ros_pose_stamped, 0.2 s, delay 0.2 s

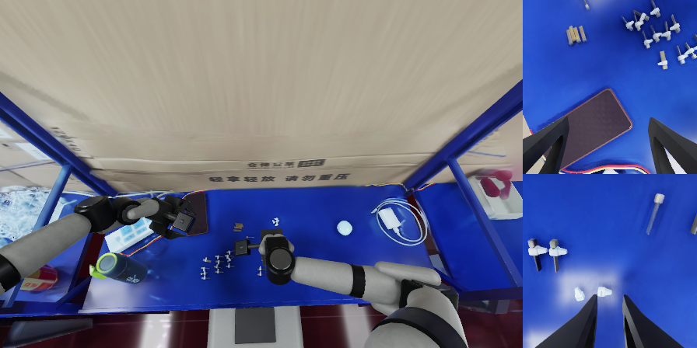R 298 -63 30, 0 1 -100, 100 3 0, 20. L 371 188 125, -4 -46 -88, -89 41 -18, 65. Camera 139 -16 800, 51 -3 -86, -3 -100 1
right_pose: {position: {x: 0.2975, y: -0.0630, z: 0.0299}, orientation: {x: -0.697, y: -0.717, z: -0.003, w: 0.003}}
right_gripper: {position: 0.0204}
left_pose: {position: {x: 0.3706, y: 0.1885, z: 0.1251}, orientation: {x: 0.506, y: -0.829, z: 0.194, w: 0.141}}
left_gripper: {position: 0.0653}

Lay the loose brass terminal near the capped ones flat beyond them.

right_pose: {position: {x: 0.3227, y: -0.0096, z: 0.0389}, orientation: {x: -0.718, y: -0.695, z: -0.035, w: 0.033}}
right_gripper: {position: 0.0201}
left_pose: {position: {x: 0.3706, y: 0.1885, z: 0.1251}, orientation: {x: 0.505, y: -0.829, z: 0.194, w: 0.141}}
left_gripper: {position: 0.0666}
